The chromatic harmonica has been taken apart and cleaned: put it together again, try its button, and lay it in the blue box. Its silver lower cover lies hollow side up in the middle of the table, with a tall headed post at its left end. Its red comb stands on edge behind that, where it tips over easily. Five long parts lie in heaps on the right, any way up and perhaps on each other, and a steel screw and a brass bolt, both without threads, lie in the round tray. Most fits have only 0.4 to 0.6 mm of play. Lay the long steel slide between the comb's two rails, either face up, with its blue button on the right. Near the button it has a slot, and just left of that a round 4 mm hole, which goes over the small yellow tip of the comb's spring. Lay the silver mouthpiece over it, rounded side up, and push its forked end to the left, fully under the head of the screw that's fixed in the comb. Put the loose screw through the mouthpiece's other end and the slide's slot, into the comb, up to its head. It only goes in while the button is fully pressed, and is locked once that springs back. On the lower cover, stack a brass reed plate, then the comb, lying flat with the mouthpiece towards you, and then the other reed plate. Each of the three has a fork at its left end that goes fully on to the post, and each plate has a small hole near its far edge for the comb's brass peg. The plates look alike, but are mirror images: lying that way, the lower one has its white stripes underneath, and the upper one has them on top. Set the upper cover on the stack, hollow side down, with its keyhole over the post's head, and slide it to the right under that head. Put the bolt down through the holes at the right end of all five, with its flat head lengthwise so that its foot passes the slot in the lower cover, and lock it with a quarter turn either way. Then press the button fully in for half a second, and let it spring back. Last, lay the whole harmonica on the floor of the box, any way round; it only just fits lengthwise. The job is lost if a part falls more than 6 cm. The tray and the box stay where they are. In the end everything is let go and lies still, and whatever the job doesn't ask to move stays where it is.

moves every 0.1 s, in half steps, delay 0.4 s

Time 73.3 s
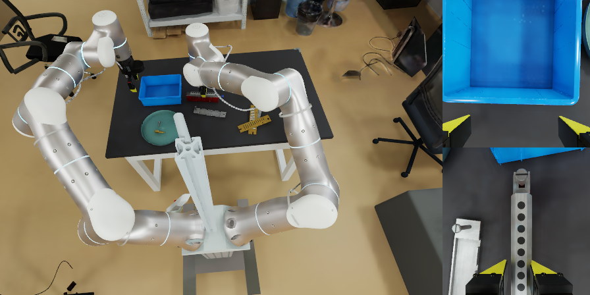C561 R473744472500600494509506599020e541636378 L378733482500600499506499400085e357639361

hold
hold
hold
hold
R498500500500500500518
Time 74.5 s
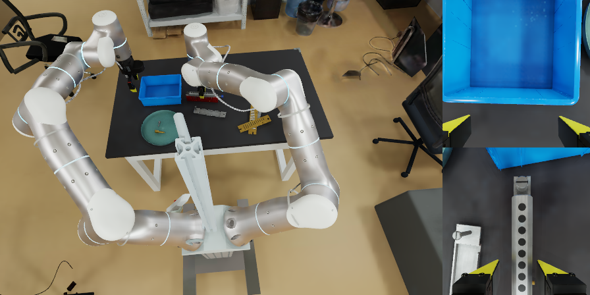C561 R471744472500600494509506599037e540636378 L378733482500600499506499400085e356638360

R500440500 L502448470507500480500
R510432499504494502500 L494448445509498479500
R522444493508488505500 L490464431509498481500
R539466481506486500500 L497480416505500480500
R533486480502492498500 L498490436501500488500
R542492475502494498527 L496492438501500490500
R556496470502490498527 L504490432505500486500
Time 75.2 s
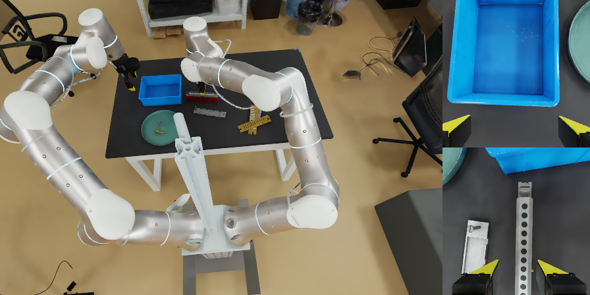C561 R472736471499600495506505600037e542632376 L379725476512599505506504400085e349634351

R569498460502490498516 L503490418505500484500
R550500473502494500500 L496496436501500490500
R550504469502494500500 L498498436503498488500
R558506468502492498500 L504494432505500484500
R571506459502492498500 L502500412503500484500
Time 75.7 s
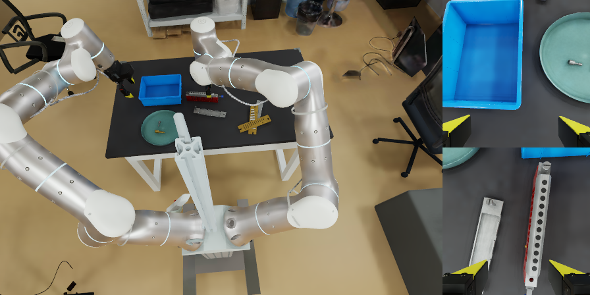C561 R482733466500600498497502600062e551622371 L381722461525596509506508401085e340628335

R550504471 L496500438503498488500
R552506467500496498500 L500500446503498486500
R558506468502492498500 L503500448505500480500
R569506460502492500500 L502504440506500476500
R548506471 L499508456503498484500
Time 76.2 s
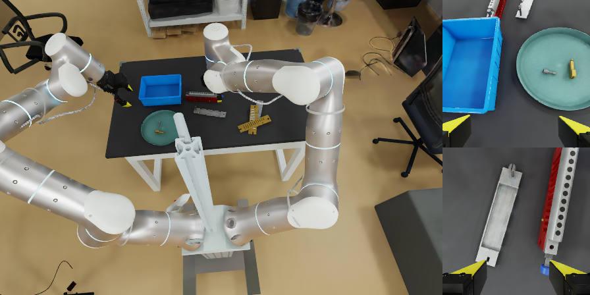C561 R495734458500600501491499600063e562615366 L381720446536592513508511401085e334623320

R550508469500496498500 L498508474
R556506468502494498500 L501504490
R569508460502494500500
R548508473e547490485
R548510469500496498500
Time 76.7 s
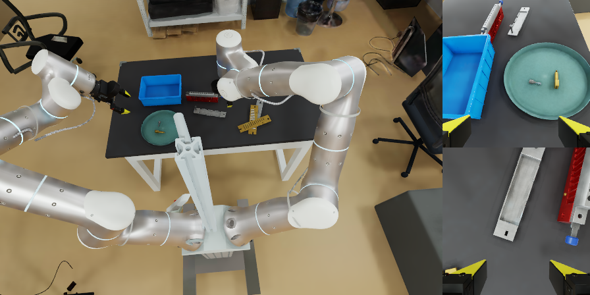C561 R507735451501600502487498599063e572609361 L381719437549585518510515402085e332621309

R554508465502492498500
R569512458502492500500
R548510471
R548510469500496500500
R552508469502492498500
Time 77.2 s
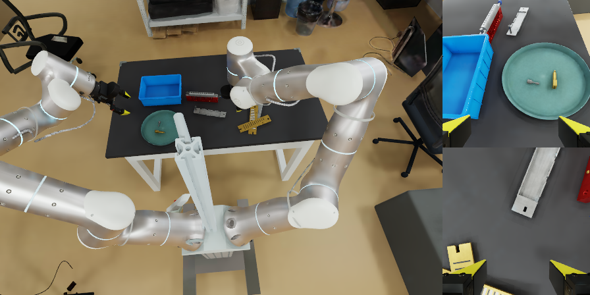C561 R519737445502600505481496598063e582606357 L382720436549585518510515402085e332621308

R558510464502492498500
R548510471
R538508474502494500500
R531506480502490500500
R529506480502492500500
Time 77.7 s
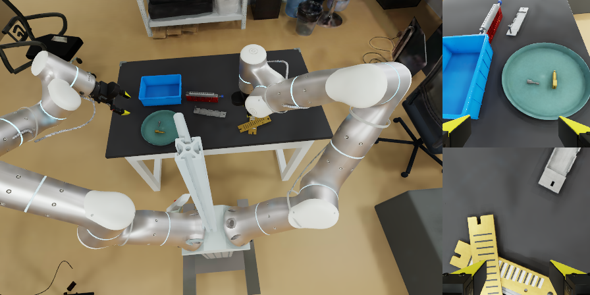C561 R531739438502600507475494597063e592604351 L382720436550585518510515402085e332621308

R523504485502494500500
R519504487
R515502489502496500500
R512502493
R513502491500498500500
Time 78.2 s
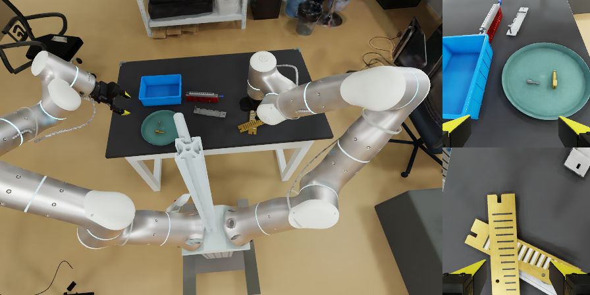C561 R540741433502600509469492595063e600604347 L382720436550585518510515402085e332621308

R512502493500498500500e524506496
R510500495502496500500e526508496
R508502495
R504502494
hold
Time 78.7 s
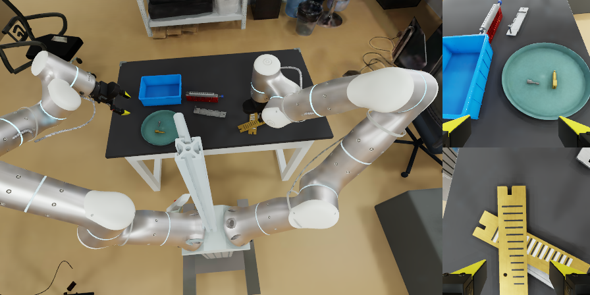C561 R543742431503599510466491594063e604604345 L382720436550585518510515402085e332621308

hold
hold
hold
hold
hold
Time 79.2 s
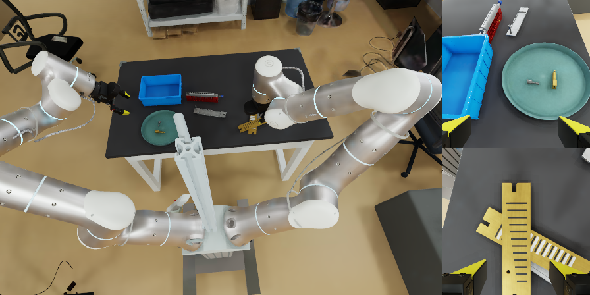C561 R544742430502599511465491593063e606605345 L382720436550585518510515402085e332621308

hold
R494520498
R486540495
R487556487
R489558485
R495546490
R502538494
R504526498
R504520498e501510514
R502510498498498498460e505508508
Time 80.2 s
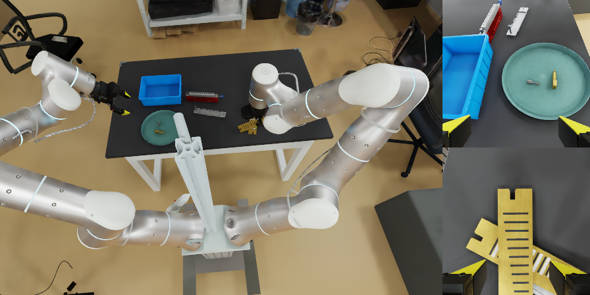C561 R540750429501599512465489593063e600605350 L382720436550585518510515402085e332621308

R500504498498498498460
R500500500500500500460
R500500500500500500460
R502500498500500500460
R502500498500500500460
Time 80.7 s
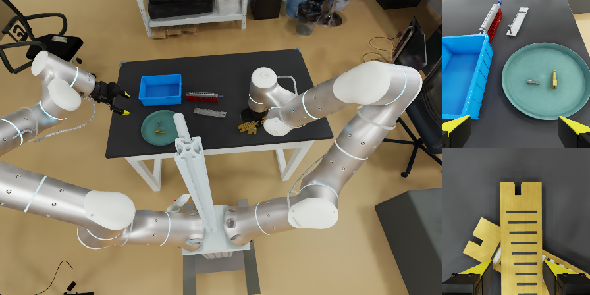C561 R541754428502599511465490593046e598607353 L382720436550585518510515402085e332621308

R500500500
R500500500
hold
R498496500500498498490
R496494500
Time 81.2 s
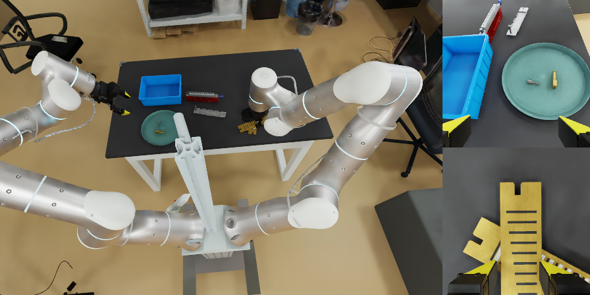C561 R541754428502599511465490593042e599607353 L382720436550585518510515402085e332621308

R494476502
R494458504
R490438507
R489430509
R487452509
R487474509e518502493
R496494504e510504501
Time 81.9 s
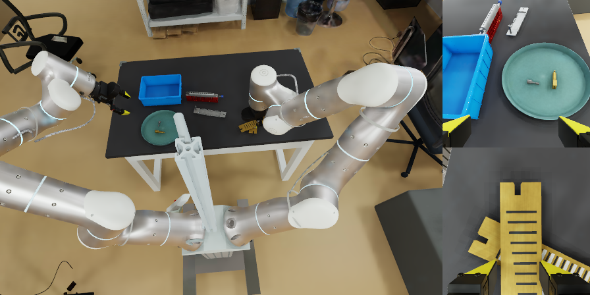C561 R542750427504599510465492593042e601606351 L382720436550585518510515402085e332621308

R498496504
R498496504
R496494504
R498496504
hold
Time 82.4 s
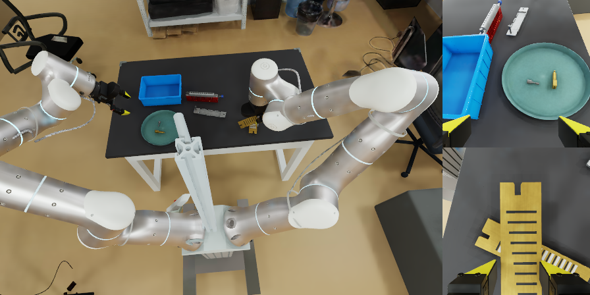C561 R541743428503599511464491593042e606605346 L382720436550585518510515402085e332621308

hold
hold
hold
R530504502494490500490
R560506506490482499490
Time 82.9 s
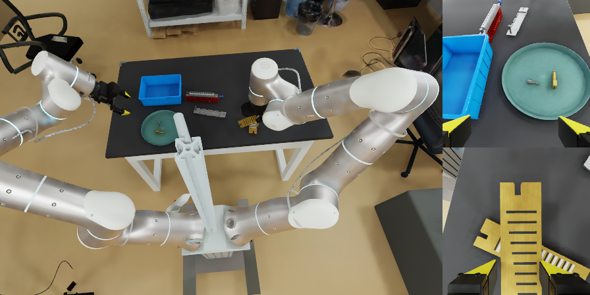C561 R541743428503599511464490593042e607605346 L382720436550585518510515402085e332621308

R553504510494492502490
R553504510496494502490
R566508508494490502490
R568510508494494502490
R568512508496494502490
R568516506496492502490
R566518506494494502490
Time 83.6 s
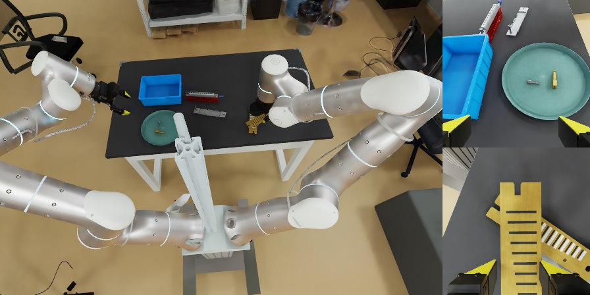C561 R552744430502600506452495588042e614608345 L382720436550585518510515402085e332621308

R550526505494494500490
R534530504496492500490e511514513
R526532502496492500490e507514514
R518526499496494502490
R506520500
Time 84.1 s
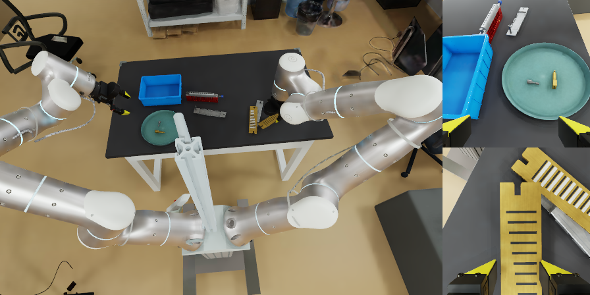C561 R567747432501600502445498584042e623611343 L382720436550585518510515402085e332621308

R500518498
R498518496
R500518496
R500520494
R500516494
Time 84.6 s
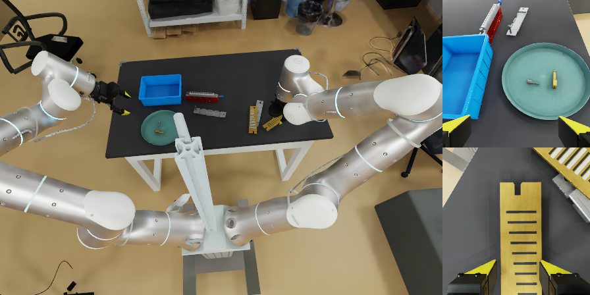C561 R572752432500600500442500581042e625614345 L382720436550585518510515402085e332621308

R500514494
R500514494
R502512494
R502510494
R500506496
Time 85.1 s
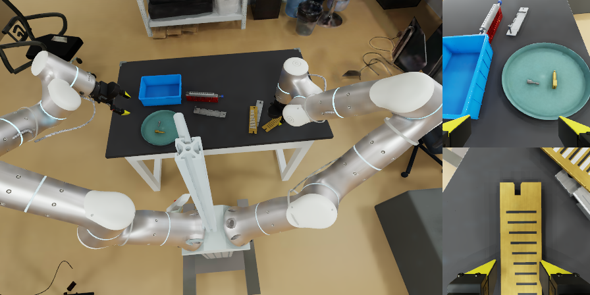C561 R571755433500600500441499581042e623614347 L382720436550585518510515402085e332621308

R500506496
R500504496
R500504496
R500504496
R500502496
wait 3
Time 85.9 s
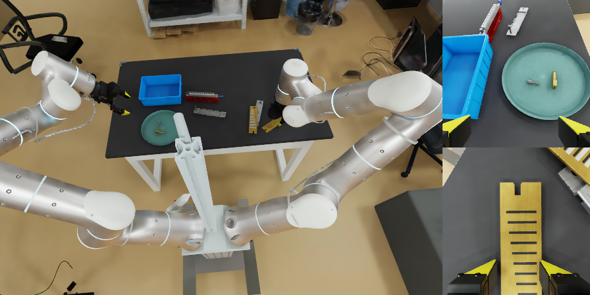C561 R572756432500600500441500581042e623614348 L382720436550585518510515402085e332621308

R500500500500500500518
R500500500500500500518
R500500500500500500516
hold
hold
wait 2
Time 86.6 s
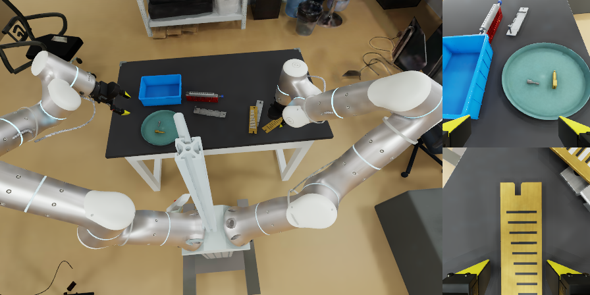C561 R572757432500600500441500581057e623614348 L382720436550585518510515402085e332621308

R500468500
R498438502
R485432509502486502500
R477442513504472502500
R460462505504468502505
R444472500502464502505
R430482497500462500500
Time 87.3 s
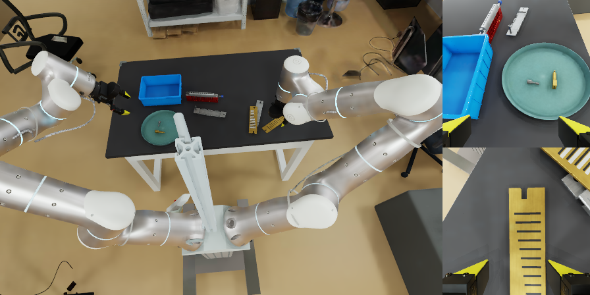C561 R572751431501600498440502580059e625613345 L382720436550585518510515402085e332621308

R422486499502464498500
R444490500502476498500
R446494498502476500500
R446496498500474500500
R446498496500476500500
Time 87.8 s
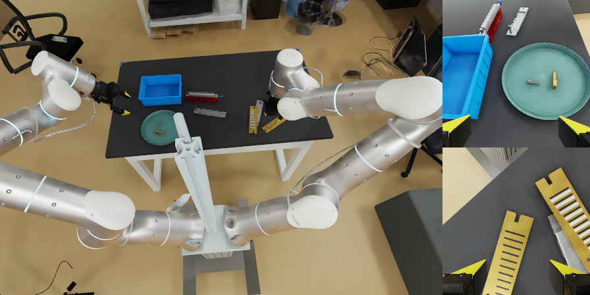C561 R561744431500600499418501558063e623612343 L382720436550585518510515402085e332621308

R454498499500478500500e483502517
R462500500500480500500
R470500500500482500500
R476500500500486500500
R480500501500490500500
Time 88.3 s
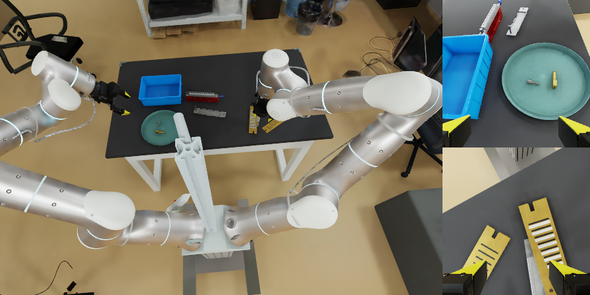C561 R548743430501600500408501538063e616610347 L382720436550585518510515402085e332621308

R484502501500492500500
R486502499500488500500
R486500499500482500500
R486500501500480500500
R486500501500482500500
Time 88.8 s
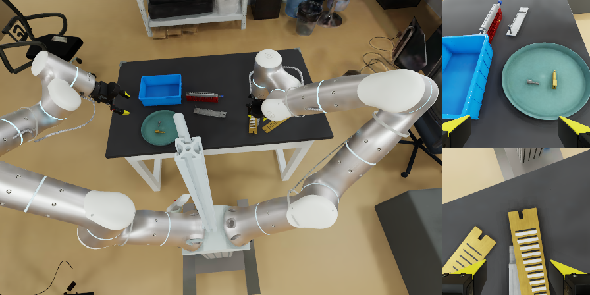C561 R542743429501600500403501526063e613610350 L382720436550585518510515402085e332621308

R492502501500490500500
hold
hold
hold
hold
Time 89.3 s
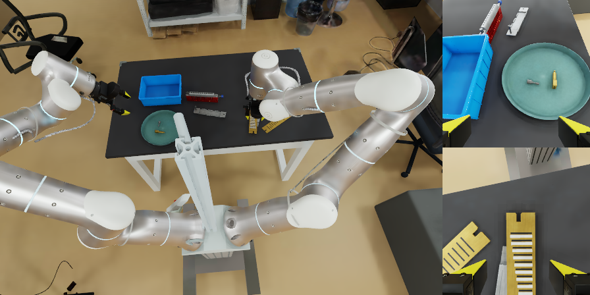C561 R539743429501600500401501511063e612611351 L382720436550585518510515402085e332621308

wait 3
R500518498
R500536498
R507552492498502500500
R509554491
R509546491
R507536492
R506526494
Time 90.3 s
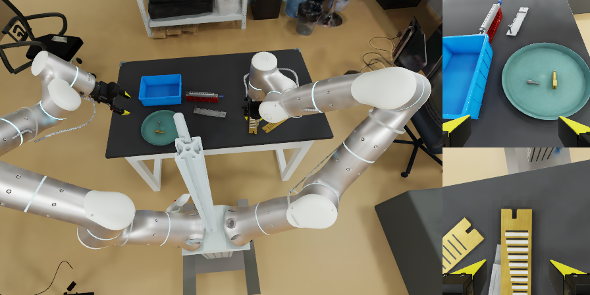C561 R538746430500600501401499510063e610611353 L382720436550585518510515402085e332621308

R506520496
R504512496498500500460
R504506494498500500460
R502502496500500500460
R502502498500500500460
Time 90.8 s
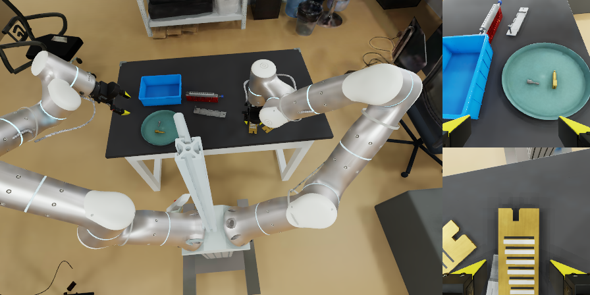C561 R538754430500600501401500510063e608613358 L382720436550585518510515402085e332621308

R502502496500502500460
R502502498500502500460
R502494498
R502488498
R500470500
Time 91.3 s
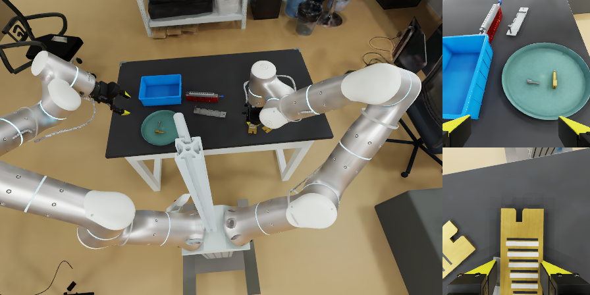C561 R539755429500600500401500510042e607613358 L382720436550585518510515402085e332621308

R496454504
R491436507
R489428509
R489450511
R489474511
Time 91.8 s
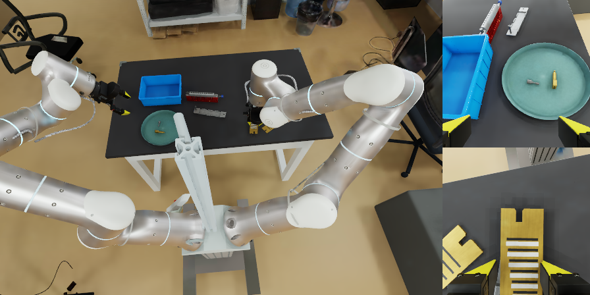C561 R540753428501600499401501511042e609613356 L382720436550585518510515402085e332621308

R496492504
R498494502
R498494504
R498496502
hold
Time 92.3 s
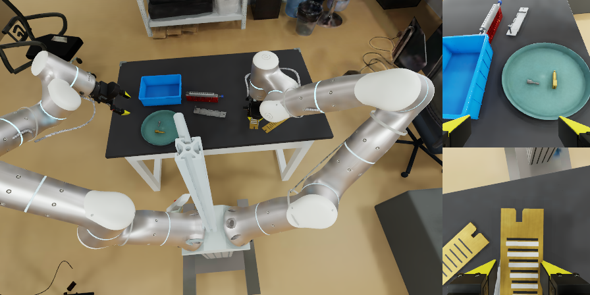C561 R539744429500600500401500511042e612611351 L382720436550585518510515402085e332621308

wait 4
R496498504497506514490 L500500500480468495477
R492496505494512528490 L500500500463436488477
R491492509492518534490 L502498502461430485487
R487490511490518533490 L502498502461432485500
R475484516490516533490 L502500502459432485500
R469480522490516533490 L502500502459430485500
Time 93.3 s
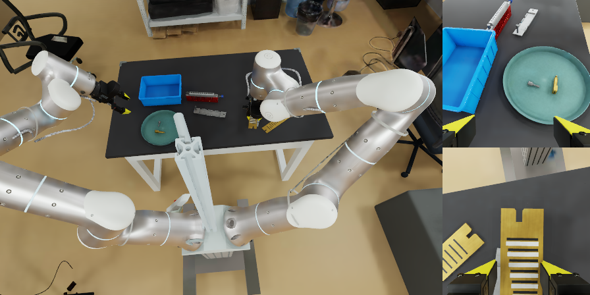C561 R537743429493600499401494513042e614611351 L381720435549585518528504404069e332621308

R462474526490514533490 L500500502459430487500
R460472525490514533490 L500500502459430487500
R454470527488514533490 L502498504461430485500
R450470529488514533490 L502500502461430485500
R448468535486514531490 L512498503471454480500
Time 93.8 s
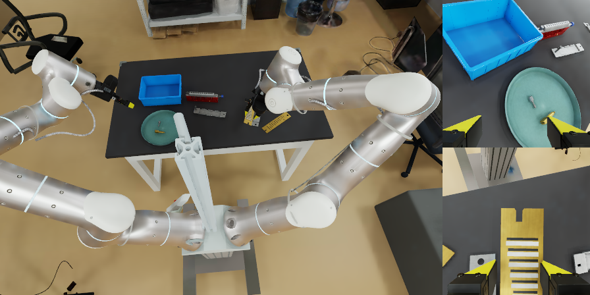C561 R532739431464593493410467528042e621616352 L382720435550585517579465449063e333620309

R446466535484512531490 L524494506486474475500
R446464537484512533490 L542494505486480473500
R443462538484512533490 L562494502484482471500
R452468535486510529490 L576488505486486473500
R456472531488508525490 L580486503487488477500
